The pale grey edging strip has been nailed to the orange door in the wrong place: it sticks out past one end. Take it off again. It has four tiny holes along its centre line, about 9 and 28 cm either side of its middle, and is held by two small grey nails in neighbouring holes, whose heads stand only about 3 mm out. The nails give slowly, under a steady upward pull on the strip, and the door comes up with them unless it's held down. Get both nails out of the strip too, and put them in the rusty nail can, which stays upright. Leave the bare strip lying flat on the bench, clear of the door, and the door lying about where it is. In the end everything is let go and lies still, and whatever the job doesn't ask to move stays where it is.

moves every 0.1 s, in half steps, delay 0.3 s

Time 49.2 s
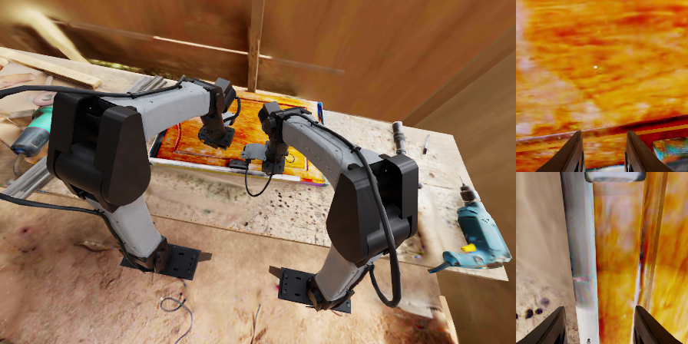C563 R520634318500600503510497599045 L476633337503599510597499475029

L501506492
L501504492
L501504492
L501504492
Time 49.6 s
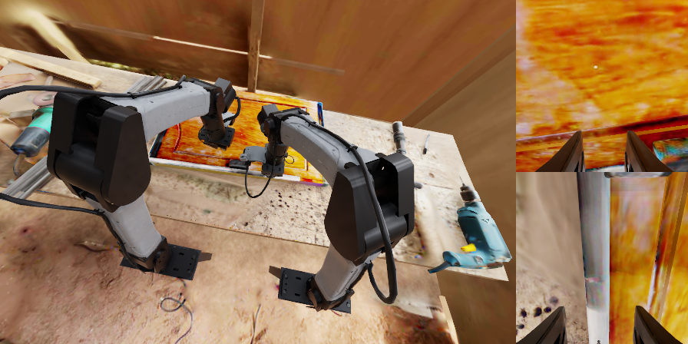C563 R521635316501600500510500599045 L476633337503599510597499475029

R498504498 L501510494
R498510498 L501516494
R498514498 L501520492
R498520498 L501524492
R496522503 L501524494
R495520507 L502522498
R495518509 L502522498
R495518509 L502522500
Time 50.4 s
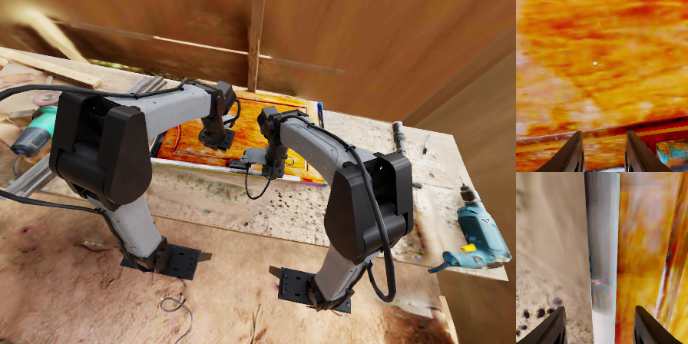C563 R521638315502600498510502599045 L476635336502600508597500476029

R495518507 L502520498
R495520507 L502516498
R495520509 L502510498
R495518509 L502506498
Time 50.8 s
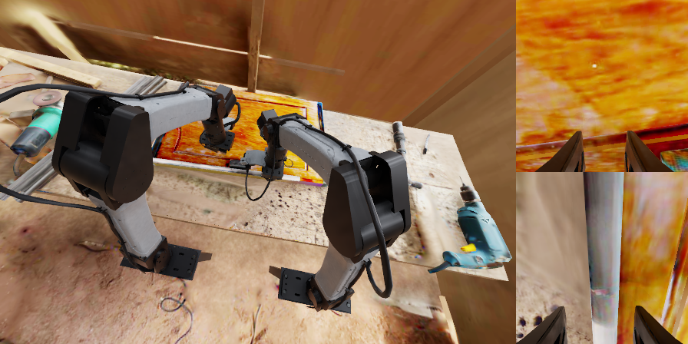C563 R521640315502600498510502599045 L476637336502600508597500476029

R495518509 L502506498
R500500500500500500500 L500500500500500500500
hold
R500498500
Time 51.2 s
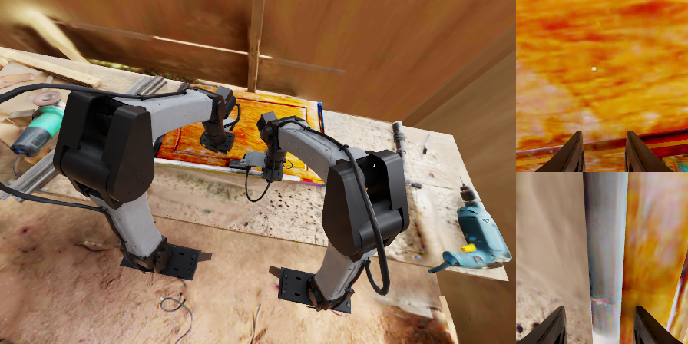C563 R521641315502600498510502599045 L476638336502600508597500476029

R500496500
R500494500
R500494500
R498494502502500502460 L501510496
R495494507504500501460 L501520494496500501500
R495494507504500501476 L501528494
R496494499500500502483 L504532497
R496494499500500502483 L502538500
R496494499500500502483 L502540500
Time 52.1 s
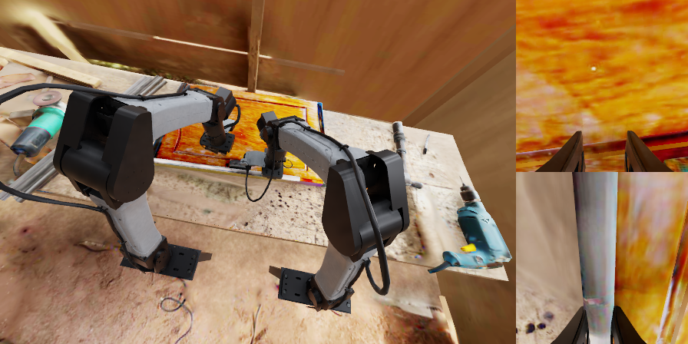C563 R521641316502600499510501599017 L476640336502600508597500476029

R496486499 L502554500
R496478499 L502566500
R496466499 L502574500
R496454499 L502584500
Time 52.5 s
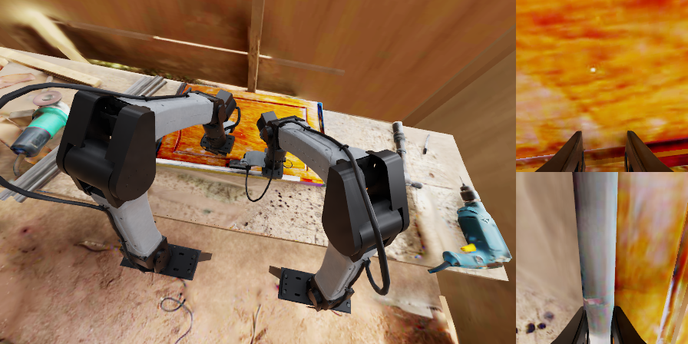C563 R521641316502600499510501600017 L476641336502600508597500476029

R496442499 L502592500
R496432499 L502602500
R496420499 L502600502494500501500
R496408499 L505594503
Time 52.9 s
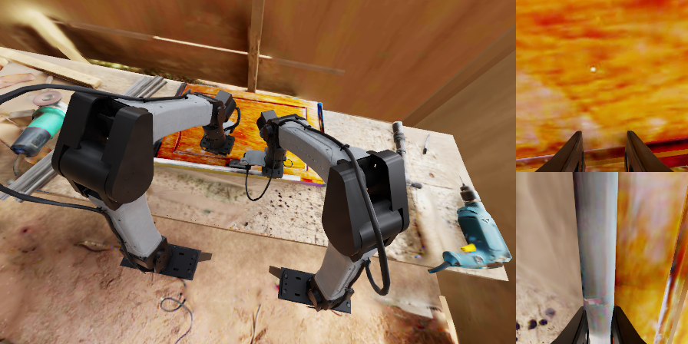C563 R521640316502600499510501600017 L476641336502599510597500475029

R496400499505500503490 L505592503
R496392499507500503490 L505592505
R496388499509500505490 L505592505
R496384499509500505490 L505592505
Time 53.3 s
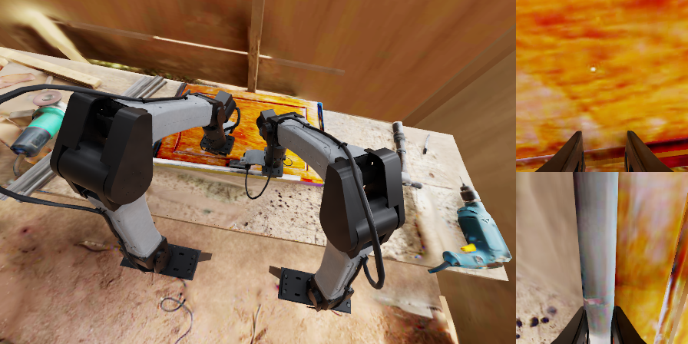C563 R521640316503600496510504599017 L476641336502599510597500475029

R496382499511500505490 L505592503
R496378499511500505490 L505592503
R496378499513500506490 L505592505
R496376499513500506490 L505592505
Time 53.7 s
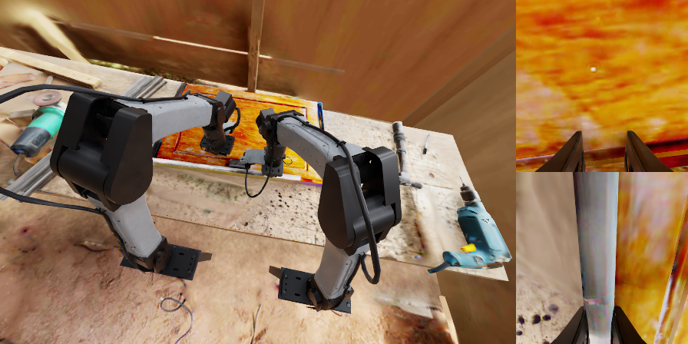C563 R521640316503600494510506599017 L476641336502599510597500475029

R496374499513500506490 L505592505
R496372501513500506490 L505592503
R496372499513500506490 L505592503
R496370499513500506490 L505592503
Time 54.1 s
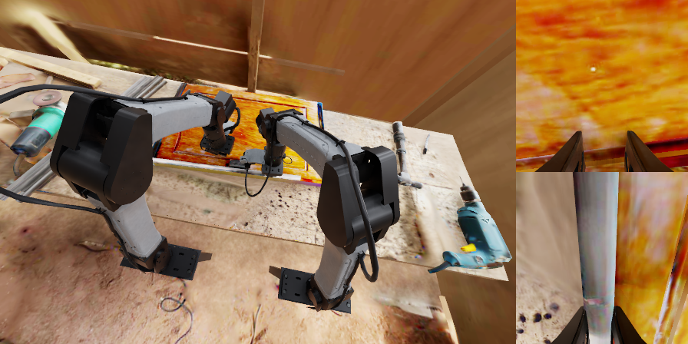C563 R521640316504600493510506599017 L476641336502599510597500475029

R496370499515500506490 L505592505
R496370501515500506490 L505592505
R496370499515500506490 L505592505
R496370501515500508490 L505592503
